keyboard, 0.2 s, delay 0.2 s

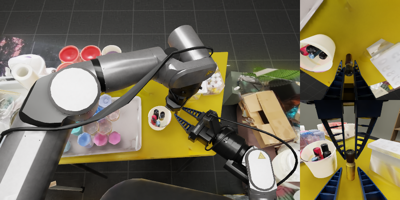R 109 688 270, -75 18 64, 65 0 76, 33. L 103 647 279, 0 100 0, 63 0 78, 17. Camera 716, 0 91 42, 100 0 0

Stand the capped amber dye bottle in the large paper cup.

R> d31 r22 s22 k3 e1 l3 L> a2 r25 s1 x6
